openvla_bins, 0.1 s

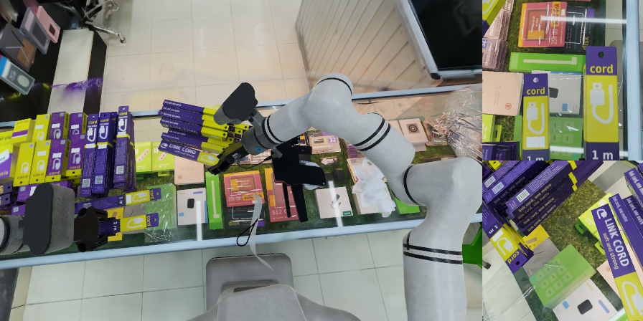R -60 6 593, -59 31 75, 42 -67 61, 45. L -305 154 538, 25 21 95, 15 96 -25, 30. Camera 660, 0 -32 -95

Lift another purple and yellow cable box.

127 128 130 133 129 124 188 128 129 132 124 124 127 73
